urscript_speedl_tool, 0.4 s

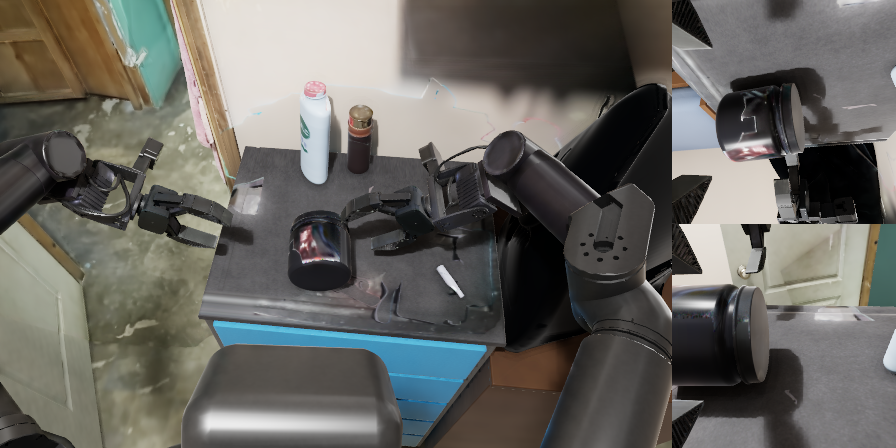R 28 768 508, -83 56 0, 56 83 -1, 102. L -196 745 491, 88 46 -9, 44 -88 -14, 103. Camera 867, 0 82 57, 100 0 0

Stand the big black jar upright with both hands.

speedl(in_tool([0.000, 0.000, 0.000, 0.00, 0.00, 0.00]), a=5) # right
rq_move(0) # right
speedl(in_tool([0.042, 0.031, 0.172, -0.19, -0.06, -0.24]), a=5) # left
rq_move(0) # left
